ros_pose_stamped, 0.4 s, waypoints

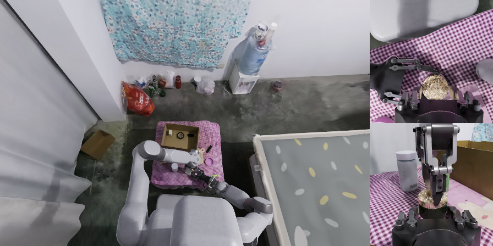R 395 -27 8, 47 81 -34, 87 -50 0, 55. L 392 -29 45, 0 0 -100, 28 96 0, 52. Camera 78 26 1446, 46 1 -89, 7 -100 2
right_pose: {position: {x: 0.3949, y: -0.0267, z: 0.0084}, orientation: {x: -0.709, y: -0.411, z: -0.496, w: 0.286}}
right_gripper: {position: 0.0548}
left_pose: {position: {x: 0.3923, y: -0.0289, z: 0.0453}, orientation: {x: -0.144, y: -0.990, z: 0.000, w: 0.002}}
left_gripper: {position: 0.0523}

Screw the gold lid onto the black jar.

right_pose: {position: {x: 0.3942, y: -0.0270, z: 0.0077}, orientation: {x: -0.710, y: -0.411, z: -0.495, w: 0.286}}
right_gripper: {position: 0.0504}
left_pose: {position: {x: 0.3927, y: -0.0285, z: 0.0458}, orientation: {x: -0.511, y: -0.860, z: -0.001, w: 0.002}}
left_gripper: {position: 0.0116}
